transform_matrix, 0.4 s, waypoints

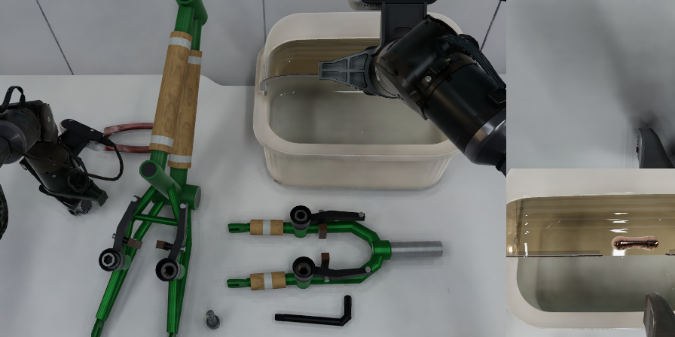R 468 -129 319, 64 -1 -76, -2 -100 -1, 12. L 455 358 13, -2 0 -100, -45 -89 1, 28. Camera -13 -8 852, 54 6 -84, 3 -100 -5
right matrix: 0.764 -0.022 0.644 0.468 -0.022 -1.000 -0.008 -0.129 0.644 -0.008 -0.765 0.319; gripper: 0.012
left matrix: 0.893 -0.449 -0.022 0.455 -0.449 -0.893 -0.003 0.358 -0.019 0.013 -1.000 0.013; gripper: 0.028

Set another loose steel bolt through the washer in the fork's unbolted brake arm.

right matrix: 0.765 -0.022 0.644 0.468 -0.022 -1.000 -0.008 -0.129 0.644 -0.008 -0.765 0.319
left matrix: 0.890 -0.456 -0.006 0.458 -0.456 -0.890 0.000 0.354 -0.005 0.003 -1.000 0.011; gripper: 0.000
